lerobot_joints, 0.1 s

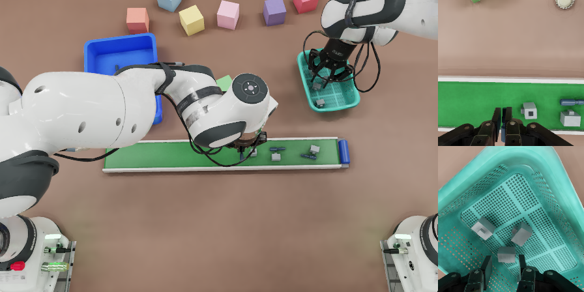R joints 23 29 -5 -117 27 132 22, 488 -298 39, -27 23 -93, -42 -90 -10, 35. L joints -70 30 3 -110 -1 140 -68, 256 -46 74, 1 1 -100, 4 -100 -1, 8. Camera -86 0 1038, 34 2 -94, 0 -100 -2
{"right_j1.pos": 22.8, "right_j2.pos": 28.5, "right_j3.pos": -4.8, "right_j4.pos": -117.2, "right_j5.pos": 27.4, "right_j6.pos": 131.6, "right_j7.pos": 22.1, "right_grip.pos": 41, "left_j1.pos": -69.8, "left_j2.pos": 29.8, "left_j3.pos": 2.9, "left_j4.pos": -109.7, "left_j5.pos": -1.0, "left_j6.pos": 139.9, "left_j7.pos": -68.3, "left_grip.pos": 9}

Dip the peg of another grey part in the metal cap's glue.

{"right_j1.pos": 22.9, "right_j2.pos": 28.5, "right_j3.pos": -4.8, "right_j4.pos": -117.3, "right_j5.pos": 27.4, "right_j6.pos": 131.8, "right_j7.pos": 22.1, "right_grip.pos": 41, "left_j1.pos": -69.3, "left_j2.pos": 30.5, "left_j3.pos": 2.9, "left_j4.pos": -108.7, "left_j5.pos": -1.7, "left_j6.pos": 139.4, "left_j7.pos": -68.7, "left_grip.pos": 0}
